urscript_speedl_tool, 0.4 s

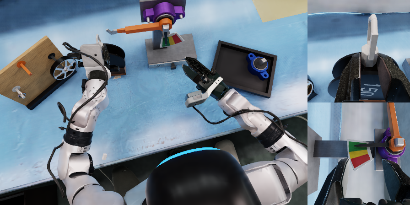R 93 549 273, -72 -1 69, 0 -100 -1, 41. L -154 556 326, -7 29 95, 100 0 8, 18. Camera 720, 0 96 28, 100 0 0

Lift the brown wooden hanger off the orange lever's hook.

speedl(in_tool([0.000, 0.000, 0.000, 0.00, 0.00, 0.00]), a=5) # right
rq_move(123) # right
speedl(in_tool([-0.033, -0.004, 0.009, -0.01, -0.01, 0.00]), a=5) # left
rq_move(255) # left
